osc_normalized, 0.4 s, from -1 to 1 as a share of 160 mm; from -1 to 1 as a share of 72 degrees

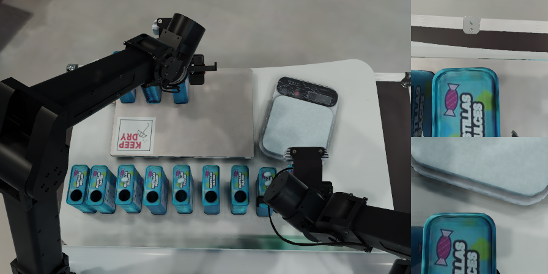R 196 -144 80, 53 1 -85, 1 -100 -1, 35. L 439 105 112, 46 4 -89, 5 -100 -1, 51. Camera 0 1 872, 36 5 -93, 3 -100 -4

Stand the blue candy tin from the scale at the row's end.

[0.000, 0.000, 0.000, 0.000, 0.000, 0.000, 0.47, 0.020, 0.005, -0.027, 0.000, 0.000, 0.000, -0.16]
